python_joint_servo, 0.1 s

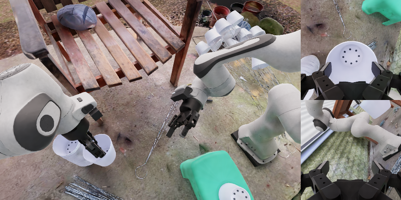R joints 72 -13 -25 -153 100 104 -127, 135 -7 367, -52 85 0, 41 26 -87, 85. L joints -11 -39 -17 -138 -25 85 7, 214 258 403, -33 -13 -94, -90 -25 35, 80. Camera 18 156 969, 42 -22 -88, -45 -89 0
right.servo_j([1.263, -0.222, -0.438, -2.663, 1.738, 1.813, -2.218])
right.gripper.move(0.085)
left.servo_j([-0.193, -0.676, -0.291, -2.412, -0.433, 1.492, 0.130])
left.gripper.move(0.080)

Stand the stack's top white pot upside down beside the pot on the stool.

left.servo_j([-0.180, -0.639, -0.290, -2.417, -0.597, 1.445, -0.046])
